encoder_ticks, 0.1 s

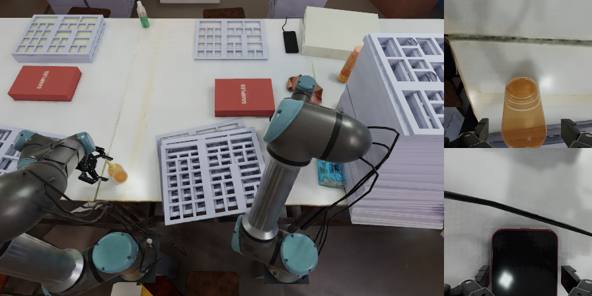R joints 69 -60 105 -134 -90 38, 596 -363 1, 0 0 -100, 86 52 0, 87. L joints 116 -82 126 -113 -125 123, 329 422 84, 0 -64 -76, 100 0 0, 88. Camera -93 -48 1047, 48 1 -88, 1 -100 0
2836,1360,3243,521,1023,2485,87,3371,1112,3479,765,624,3447,88

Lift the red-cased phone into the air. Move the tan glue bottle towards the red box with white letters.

2836,1367,3246,511,1023,2485,87,3350,1124,3512,705,617,3423,88
